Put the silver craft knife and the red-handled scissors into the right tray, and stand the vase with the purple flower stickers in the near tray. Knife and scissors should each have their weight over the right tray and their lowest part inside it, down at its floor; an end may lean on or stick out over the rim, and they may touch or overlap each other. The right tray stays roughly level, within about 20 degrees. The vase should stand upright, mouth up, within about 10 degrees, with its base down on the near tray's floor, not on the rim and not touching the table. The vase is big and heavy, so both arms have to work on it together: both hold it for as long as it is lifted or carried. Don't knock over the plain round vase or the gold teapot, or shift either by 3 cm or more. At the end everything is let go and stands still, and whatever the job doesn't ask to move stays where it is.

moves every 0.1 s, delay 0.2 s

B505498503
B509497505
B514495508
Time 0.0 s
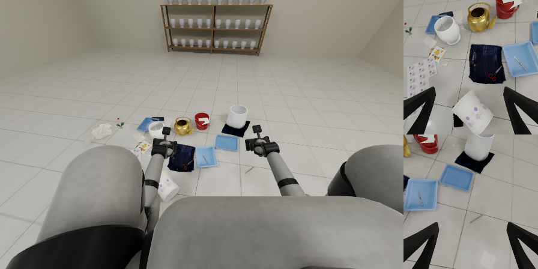C546 R584654387510566574598480504089e576602270 L443657385486566574598521499089e456602269

B517494509
B518493509
B518493509
B518493509
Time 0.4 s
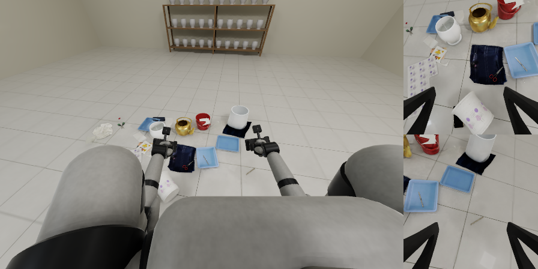C546 R584654387510566574598480504089e576602270 L443657385486566574598521499089e456602268

B518493509
B518493509
B518493509
B517493509
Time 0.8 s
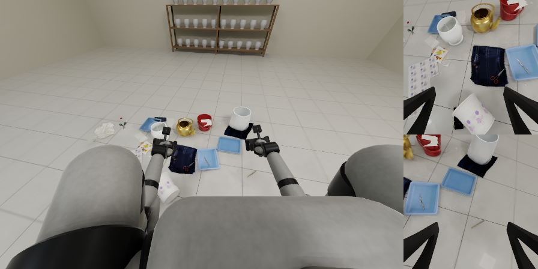C546 R584654387510566574598480504089e576602270 L443657385486566574598521499089e456602268

B517493508
B517493509
B518493509
B518493509
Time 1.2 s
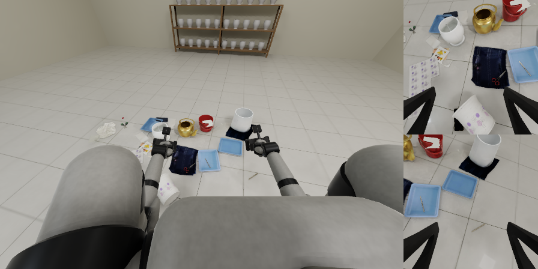C546 R584654387510566574598480504089e576602270 L443657385486566574598521499089e456602268

B518493509
B518493508
B518493508
B518493509
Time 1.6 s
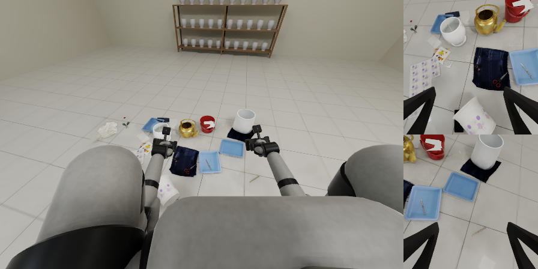C546 R584654387510566574598480504089e576602270 L443657385486566574598521499089e456602268

B518493509
B518493509
B517493509
B517493509
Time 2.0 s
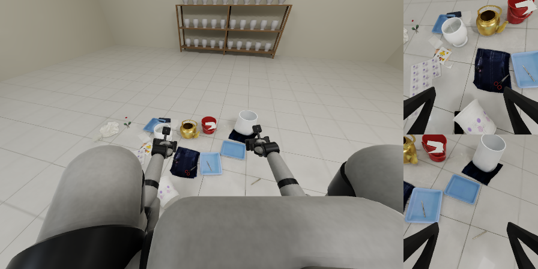C546 R584654387510566574598480504089e576602270 L443657385486566574598521499089e456602268

B517494509
B518494509
B518493508
B518493509
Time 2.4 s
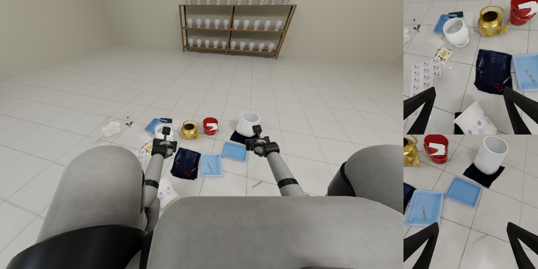C546 R584654387510566574598480504089e576602270 L443657385486566574598521499089e456602268

B518493509
B518493509
B517493509
B517493509
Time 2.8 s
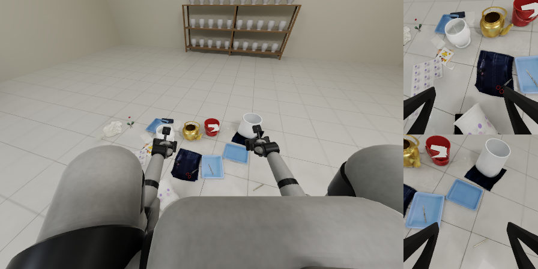C546 R584654387510566574598480504089e576602270 L443657385486566574598521499089e456602268

B517493509
B518493509
B518493508
B518493508
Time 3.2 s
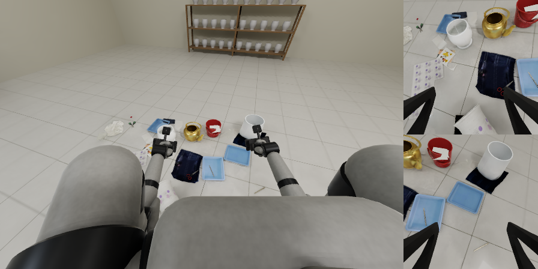C546 R584654387510566574598480504089e576602270 L443657385486566574598521499089e456602268

B518493509
B518493509
B517493509
B517493508
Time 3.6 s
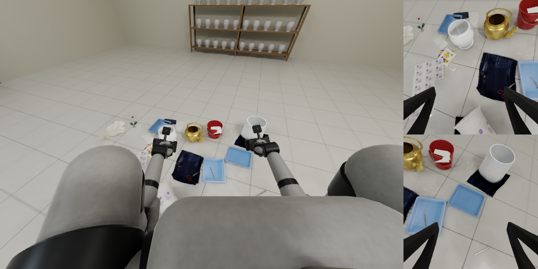C546 R584654387510566574598480504089e576602270 L443657385486566574598521499089e456602268

B517493509
B518493509
B518493509
B518493509
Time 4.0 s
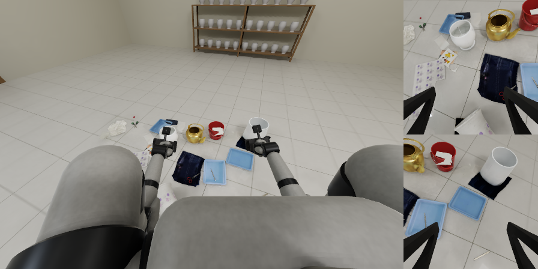C546 R584654387510566574598480504089e576602270 L443657385486566574598521499089e456602268

B518493509
B518493509
B518493509
B517493508
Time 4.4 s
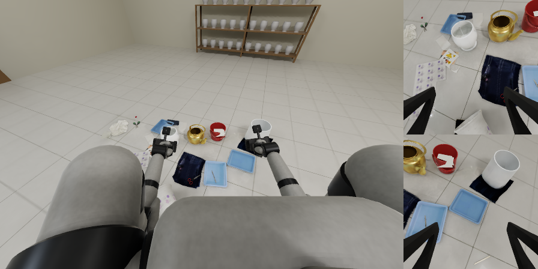C546 R584654387510566574598480504089e576602270 L443657385486566574598521499089e456602268

B517493508
B517493509
B517493509
B518493509
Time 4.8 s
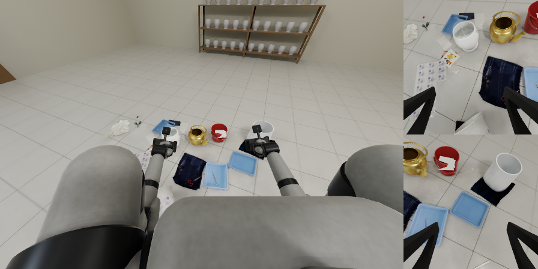C546 R584654387510566574598480504089e576602270 L443657385486566574598521499089e456602268

B518493509
B518493509
B518493509
B517493508
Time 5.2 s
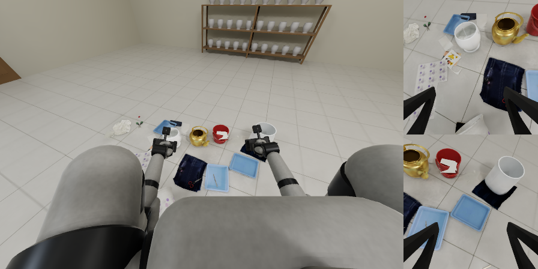C546 R584654387510566574598480504089e576602270 L443657385486566574598521499089e456602268

B517493508
B517493508
B518493509
B518493509
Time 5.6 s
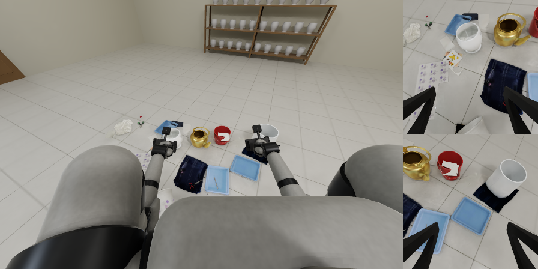C546 R584654387510566574598480504089e576602270 L443657385486566574598521499089e456602268

B518493509
B518493509
B517493509
B517493509
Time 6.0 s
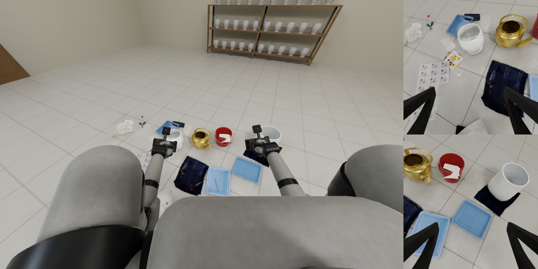C546 R584654387510566574598480504089e576602270 L443657385486566574598521499089e456602268

B517493509
B513495506
B508496503
hold
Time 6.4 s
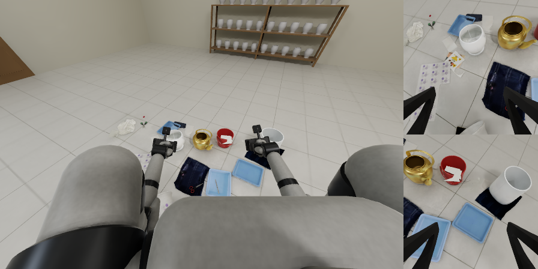C546 R584654387510566574598480504089e576602269 L443657385486566574598521499089e456602268

hold
hold
hold
R495514498498500500460 L505514498498503501473
R490528497496500501460 L511528496495507501473
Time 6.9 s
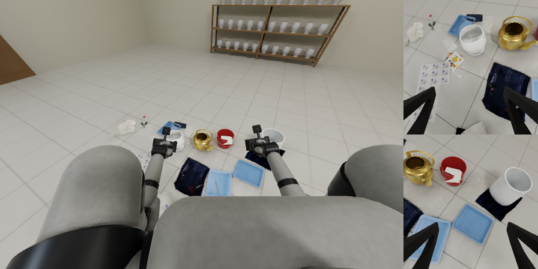C546 R584654387510566574598480504089e576602270 L443657385486566574598521499089e456602269

R486535495495499501467 L516537495494509501485
R489520499497499501487 L510521499497506501500
R491517502498500500500 L508518501497505502500
R489522502497500500500 L513523502496508502500
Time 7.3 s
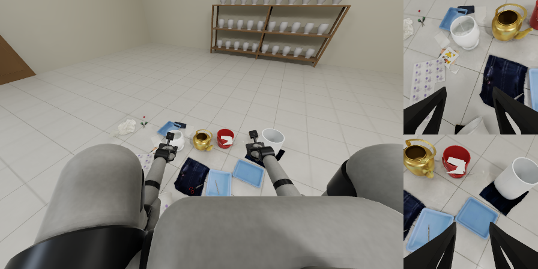C546 R581666384509571570598482506042e573601272 L447668382491571570597522491061e456601270

R485531498495500501500 L517532499495509501500
R489520499497499501500 L512521499497506500500
R490517501498499500500 L513519501497506500500
R489522503497499500500e484492520 L515523503497508501500
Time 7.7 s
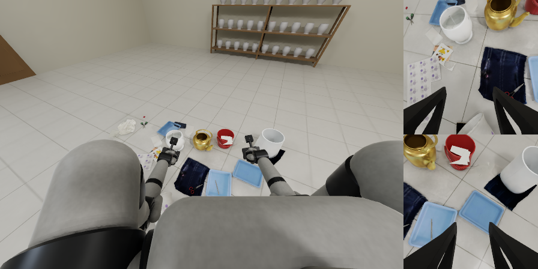C546 R577676383508575566598483507041e570600277 L450679381495575566595523481061e458599276

R484531499495500502500e479487528 L519530500495508501500
R485520500497499502500 L515519501497505500500
R484516503498498502500 L514515504498505500500
R486521504498499501500 L514520506497508501500
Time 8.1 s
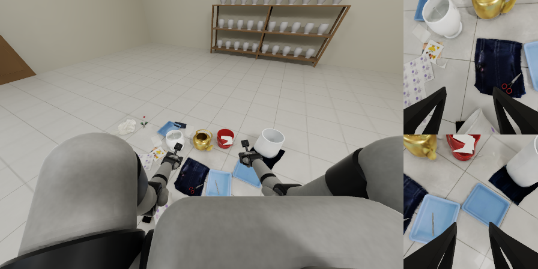C546 R573687381508579561598484508041e564597284 L455691378499580561592524470061e462595284

R487534499496499501500 L516533502495509501500
R490529496496500501500 L512527499496505500500
R490527498497500501500 L517527499497505499500
R486526503497499501500 L520529498497508500500
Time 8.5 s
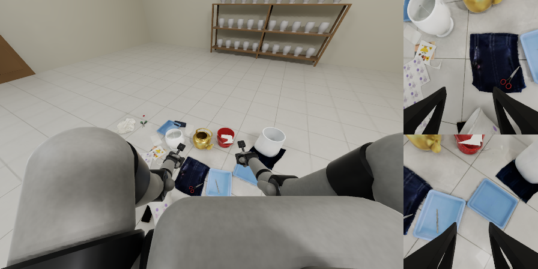C546 R568690380506582557598486510041e561593289 L458693379502583556589524461061e467591291

R486518506e487509514 L516524499498505499500
R480523502497498502500 L514529493496505500500e512524500
R488516502 L509521497497504500500e510517501
R493511501 L509512501
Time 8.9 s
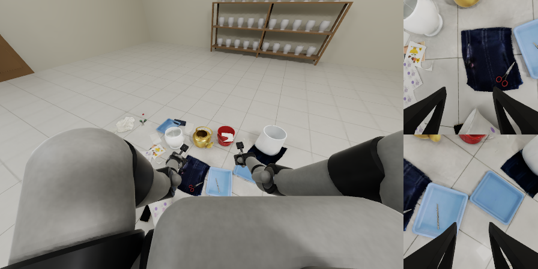C546 R566692380506584554598486511041e557589294 L462695378506585552585523453061e471591292

R491516499499499502500 L512517498498504500500
R491514500 L509516499498504501500
R489523497497499501500 L511524497497506501500
R492519498497500501500 L509519498497504500500
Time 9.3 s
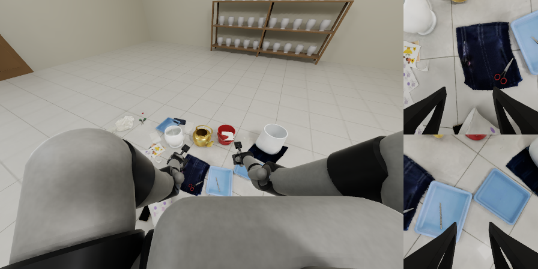C546 R563692379505585552599487511041e555589295 L464695378507586550584522450061e473591292

R489523498497500501500 L510524499496505500500
R492517500 L507518498497503500500
R490522498497499501500 L511523497496505501500
R493517501497499501500 L508517500497504501500
